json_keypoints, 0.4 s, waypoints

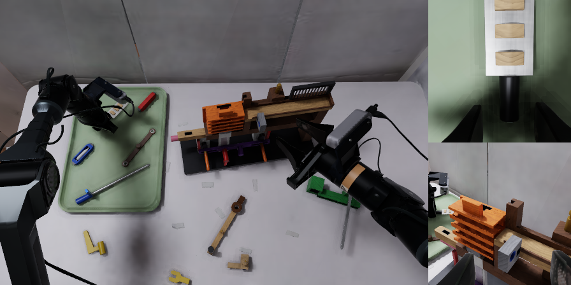R 352 -141 273, 73 64 -24, 67 -74 4, 51. L 516 319 17, 15 -10 -98, -57 -82 0, 35. Camera 67 12 864, 41 -1 -91, -1 -100 0
{"right": {"points": [264.0, -217.3, 301.8, 328.0, -114.0, 271.7, 375.3, -167.0, 274.6]}, "left": {"points": [498.0, 331.4, 135.4, 500.0, 296.7, 17.3, 531.7, 342.1, 17.5]}}

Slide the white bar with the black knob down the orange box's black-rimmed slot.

{"right": {"points": [264.2, -217.3, 301.5, 327.3, -113.2, 271.6, 375.5, -166.4, 274.6]}, "left": {"points": [498.5, 329.7, 139.5, 510.2, 310.3, 21.3, 521.7, 326.6, 21.4]}}
